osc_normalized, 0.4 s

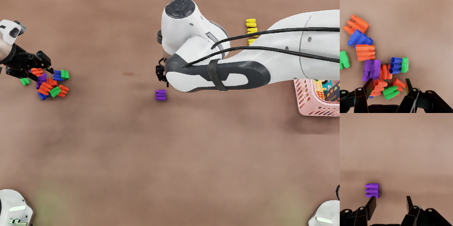R 441 -12 86, -1 0 -100, 5 -100 0, 62. L 469 471 72, 10 -27 -96, 29 -91 29, 66. Camera -2 0 892, 38 1 -93, 3 -100 0

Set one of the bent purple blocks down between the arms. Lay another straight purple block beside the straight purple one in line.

[-0.047, 0.122, -0.013, 0.000, 0.000, 0.000, -0.36, 0.011, 0.155, -0.010, -0.022, 0.004, 0.017, -0.46]
